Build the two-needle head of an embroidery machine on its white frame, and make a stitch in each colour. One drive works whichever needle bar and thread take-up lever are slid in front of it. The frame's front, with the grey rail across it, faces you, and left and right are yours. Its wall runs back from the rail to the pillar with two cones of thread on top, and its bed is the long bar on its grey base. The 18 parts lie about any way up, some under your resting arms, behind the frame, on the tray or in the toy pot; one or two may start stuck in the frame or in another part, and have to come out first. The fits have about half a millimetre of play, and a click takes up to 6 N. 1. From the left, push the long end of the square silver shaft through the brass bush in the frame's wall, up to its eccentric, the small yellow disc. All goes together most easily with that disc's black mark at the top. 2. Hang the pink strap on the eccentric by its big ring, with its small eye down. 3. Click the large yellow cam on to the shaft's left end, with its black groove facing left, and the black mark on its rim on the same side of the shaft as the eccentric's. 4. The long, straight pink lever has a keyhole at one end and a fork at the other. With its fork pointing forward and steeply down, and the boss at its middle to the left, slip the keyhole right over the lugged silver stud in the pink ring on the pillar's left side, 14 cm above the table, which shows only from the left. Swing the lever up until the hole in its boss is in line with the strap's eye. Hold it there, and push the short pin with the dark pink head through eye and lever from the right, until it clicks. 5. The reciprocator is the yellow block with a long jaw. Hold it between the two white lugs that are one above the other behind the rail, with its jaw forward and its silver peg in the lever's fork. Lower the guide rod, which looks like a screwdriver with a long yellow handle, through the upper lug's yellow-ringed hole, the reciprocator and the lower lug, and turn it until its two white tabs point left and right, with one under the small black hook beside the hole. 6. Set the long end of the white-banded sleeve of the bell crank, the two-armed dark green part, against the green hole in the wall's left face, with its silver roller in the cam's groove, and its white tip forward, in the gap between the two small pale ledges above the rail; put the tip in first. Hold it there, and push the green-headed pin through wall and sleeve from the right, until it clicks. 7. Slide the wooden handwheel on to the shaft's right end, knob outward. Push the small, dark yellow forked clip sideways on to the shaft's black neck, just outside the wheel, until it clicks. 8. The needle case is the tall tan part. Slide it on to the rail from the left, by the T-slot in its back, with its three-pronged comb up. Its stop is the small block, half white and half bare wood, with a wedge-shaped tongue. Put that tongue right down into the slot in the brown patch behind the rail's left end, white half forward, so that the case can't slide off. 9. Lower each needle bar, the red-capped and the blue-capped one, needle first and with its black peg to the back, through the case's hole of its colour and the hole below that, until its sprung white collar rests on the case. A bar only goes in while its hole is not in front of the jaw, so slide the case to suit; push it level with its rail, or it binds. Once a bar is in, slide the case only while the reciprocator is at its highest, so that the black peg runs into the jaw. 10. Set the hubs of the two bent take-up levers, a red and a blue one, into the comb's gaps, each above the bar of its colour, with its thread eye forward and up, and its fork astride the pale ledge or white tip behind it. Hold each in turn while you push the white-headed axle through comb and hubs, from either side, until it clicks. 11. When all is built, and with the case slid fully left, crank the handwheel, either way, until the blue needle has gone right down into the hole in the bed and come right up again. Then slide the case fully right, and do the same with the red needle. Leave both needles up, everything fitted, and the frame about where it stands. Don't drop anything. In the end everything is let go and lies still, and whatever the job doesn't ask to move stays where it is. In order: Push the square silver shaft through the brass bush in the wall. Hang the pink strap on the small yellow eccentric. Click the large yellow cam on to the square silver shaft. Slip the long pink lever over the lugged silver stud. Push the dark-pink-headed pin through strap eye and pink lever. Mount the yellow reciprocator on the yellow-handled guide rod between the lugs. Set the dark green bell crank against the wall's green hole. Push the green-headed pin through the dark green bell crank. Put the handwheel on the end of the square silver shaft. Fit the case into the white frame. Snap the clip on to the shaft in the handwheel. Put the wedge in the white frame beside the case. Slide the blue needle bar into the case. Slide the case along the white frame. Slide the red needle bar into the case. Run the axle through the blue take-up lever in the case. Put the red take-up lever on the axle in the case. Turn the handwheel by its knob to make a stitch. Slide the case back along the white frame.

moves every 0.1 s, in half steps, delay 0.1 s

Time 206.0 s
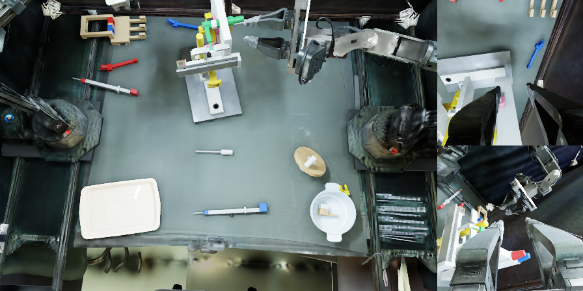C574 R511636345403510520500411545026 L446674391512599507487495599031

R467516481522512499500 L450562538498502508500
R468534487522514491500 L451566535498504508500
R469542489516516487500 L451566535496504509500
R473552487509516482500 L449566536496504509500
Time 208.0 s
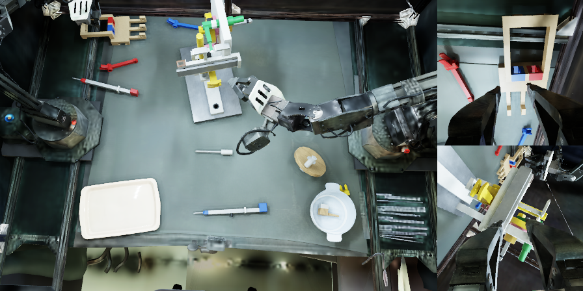C574 R508676334434550557441419503026 L408714408501600501494499600031

R513556457514494459500 L496510488
R517554455514492459500 L498508492
R519552454514492459500 L500506496
R522550457512492459505
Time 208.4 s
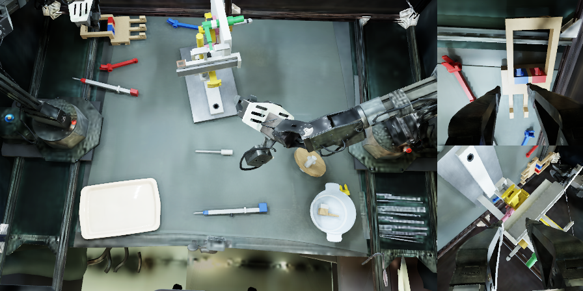C574 R513686328448561560422437496026 L407715407500600499495501600031

R522548457512490459505
R524546456512488458500
R524544456512488458500
R526542455512488458500
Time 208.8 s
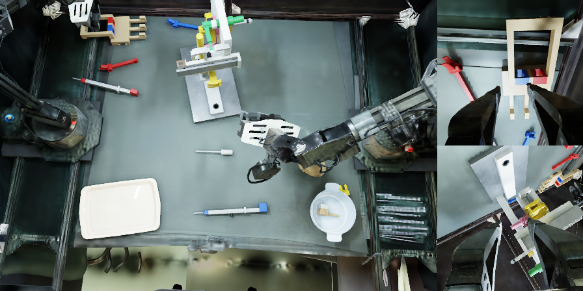C574 R518694322463569562409460489031 L407715407500600499495501600031

R527540456512486458500
R529538457512486458500
R530536459509486457500
R532534458509486457500
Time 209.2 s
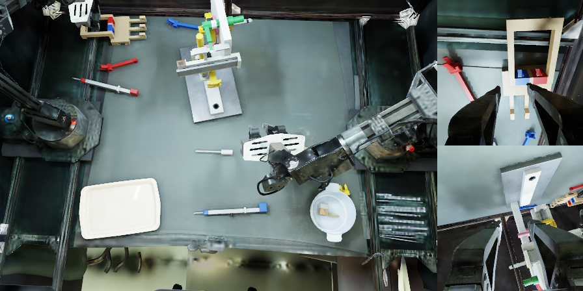C574 R525701317478573565403486482031 L407715407499600499495501600031

R532534458509484457500
R532530458509484457500
R533528460507484458500
R535528459506484456500
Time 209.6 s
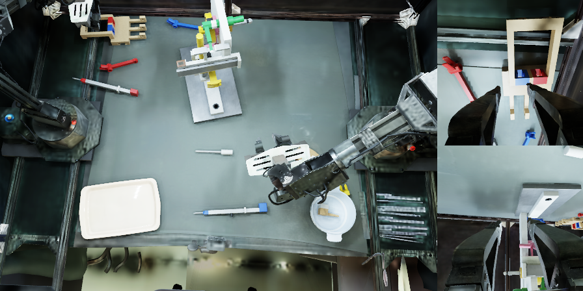C574 R531707311493574567404512476031 L407715407499600499495501600031

R533526460506484456500
R534524462504484457500
R536522461504484457500
R534520462503482455500
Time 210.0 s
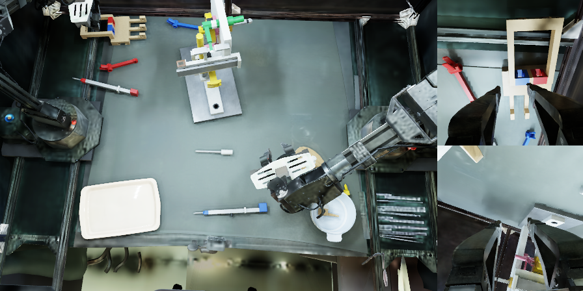C574 R538711306507573568412537470031 L407715407499600499495501600031

R534520462503482455500
R533520464502482456500
R532518467500484457500
R521512475500488470500
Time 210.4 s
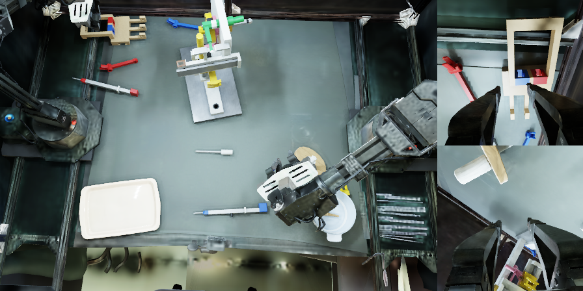C574 R544714301519569570425556464031 L407715407499600499495501600031

R517510477499490473500
R517510477499488473500
R517510477499488473500
R513508482500490479500
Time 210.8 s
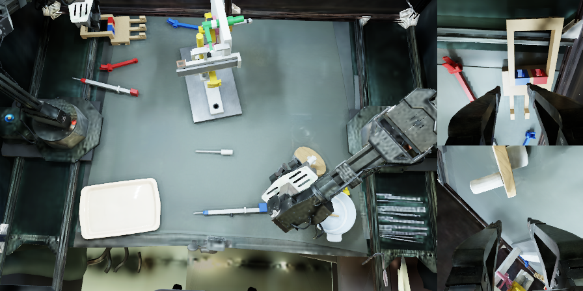C574 R548716298528565571438569461031 L407715407499600499495501600031

R511506483500490482500
R509506484499490480500
R511506483498490479500
R510508481498490479500
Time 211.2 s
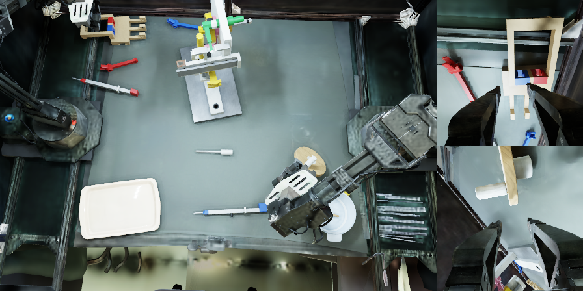C574 R550717297533563571447574459031 L407715407499600499495501600031

R511506483499490480500
R506504486498492488500
R503502489499494494500
R501500493500494496500
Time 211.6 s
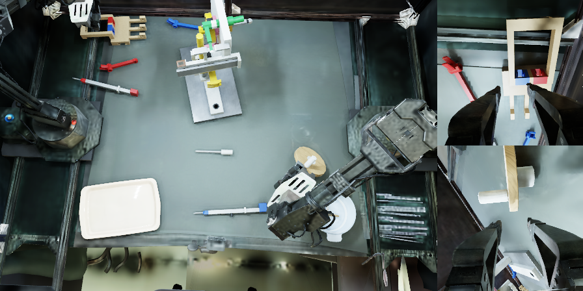C574 R551718295536561571452577458031 L407715407499600499495501600031

R501500493500494496500
R501502493500494496500
R501502493501494497500
R500502496
R501500497
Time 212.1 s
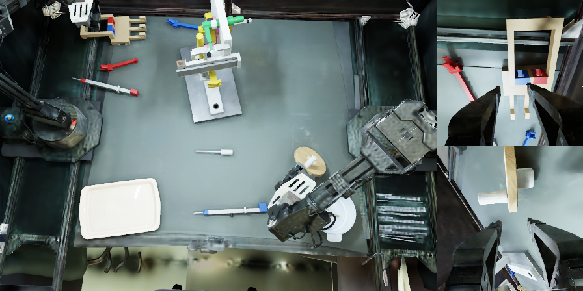C574 R551718294535560572454578457031 L407715407499600499495501600031

hold
hold
hold
R507512517 L500522500
R512522527499500498500 L501538502
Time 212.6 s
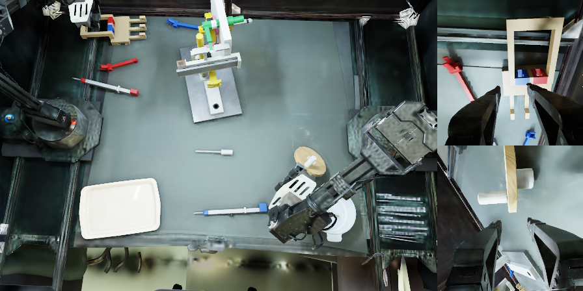C574 R551718295534560572455578457031 L407716407500600500495500600031

R515520528 L499536498
R511516530 L498534496
R511516530 L500534496
R510512527 L500530496
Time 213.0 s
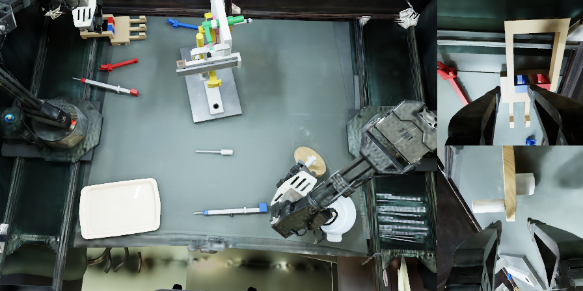C574 R553722298534560573457579456031 L407721408500600500495500600031

R510508524 L500524496
R509506520 L500522496
R509506520 L498522496
R509504520 L498520496
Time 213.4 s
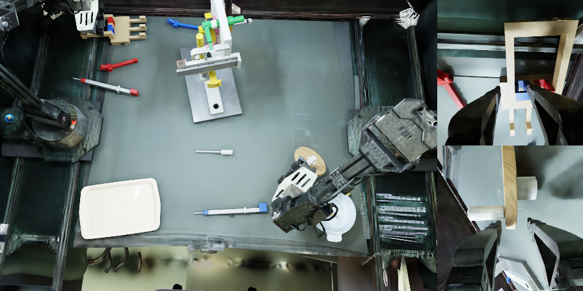C574 R554725301535559573457579456031 L407726408500600500495500600031

R509504520 L500520496
R505502518 L499518494
R504500516 L497514495
R505498513 L500510496
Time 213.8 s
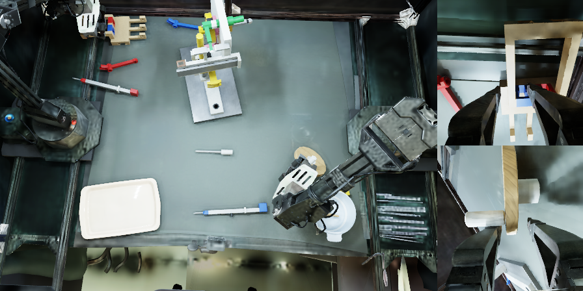C574 R555726302535559573457579456031 L407728408500600500495500600031

R503498510 L498506496
R503496510499502503470 L500504496498500501469
R502496508499502503470 L497502495498500501469
R502496508498502501483 L497502495498500501483
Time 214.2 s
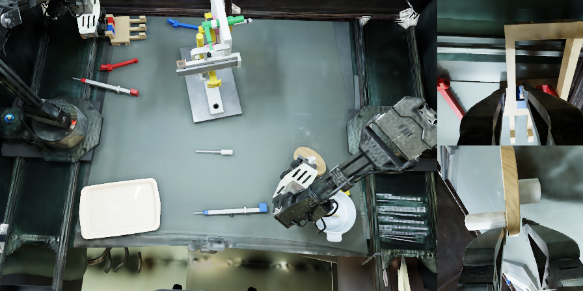C574 R555726303534560573457579456015 L407728408500600500495500600014

R504496507498502501489 L499502498500500500493
R504496507500502500489 L499502498500500500492
R502498504500502500489 L500502496498500501492
L500502496
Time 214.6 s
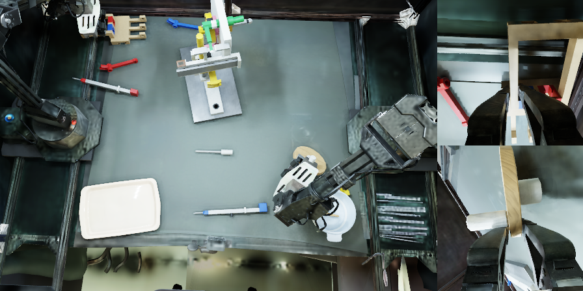C574 R555726304535560572457578456012 L407728408500600500495500600009

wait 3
R496478502498502501490 L501480497
R493458504 L501458497
R477438517488512504490 L502438504
R461428525480520509490 L504424516508500498492
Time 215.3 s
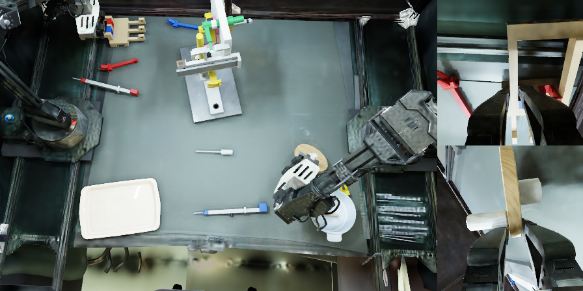C574 R555721305536561571456578456012 L407726405498600496495504600009

R454422545474528511490 L506420520508500498492
R454420554472530515490 L505420518508500498492
R460422562473530517490 L519416524516510496492
R465424566472528519490 L535410531526522493492
